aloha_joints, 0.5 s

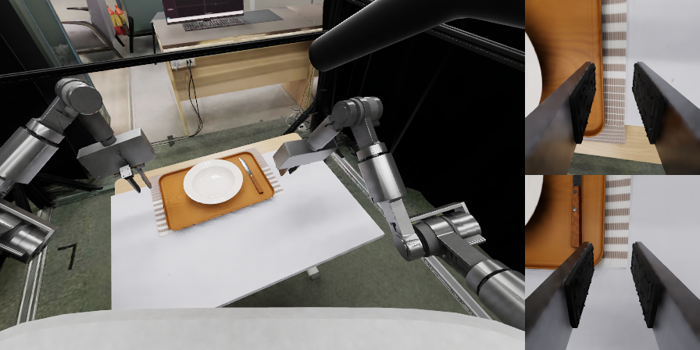R joints 154 -95 -107 -60 27 98 2, 633 -83 115, 31 32 -89, 42 -89 -18, 27. L joints -137 -72 126 -87 -51 111 117, 567 368 116, -4 -18 -98, -38 91 -15, 26. Torso joints 114. Base. Camera 60 -1 708, 68 0 -73, 0 -100 0
[-2.384, -1.261, 2.196, -1.514, -0.894, 1.933, 2.042, 0.28, 2.691, -1.654, -1.873, -1.051, 0.479, 1.714, 0.028, 0.28, 0.114, 0.000, 0.000, 0.000]

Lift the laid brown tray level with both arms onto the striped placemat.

[-2.374, -1.247, 2.186, -1.585, -0.915, 1.972, 2.004, 0.28, 2.681, -1.645, -1.827, -1.099, 0.453, 1.765, 0.015, 0.28, 0.114, 0.000, 0.000, 0.000]
